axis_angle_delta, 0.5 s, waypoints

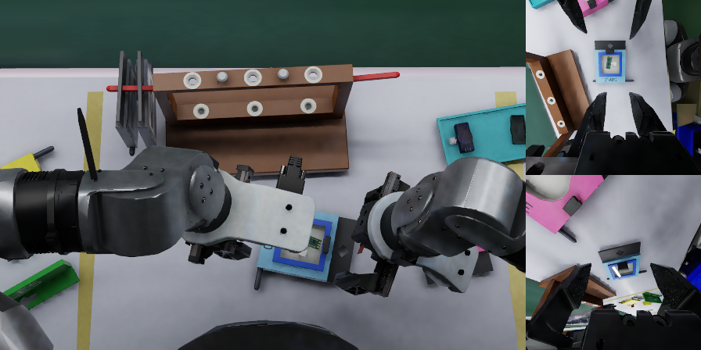R 195 -85 50, -1 31 -95, -92 37 13, 81. L 196 22 100, -7 -31 -95, -98 21 1, 32. Camera 87 5 847, 22 1 -98, 0 -100 -1

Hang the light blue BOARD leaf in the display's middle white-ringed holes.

right position: -0.6 0.6 -1.3; rotation: -0.37 -0.44 0.82 13.1; gripper: 8.2
left position: 0.1 1.1 0.2; rotation: 0.81 -0.29 -0.50 0.4; gripper: 3.2
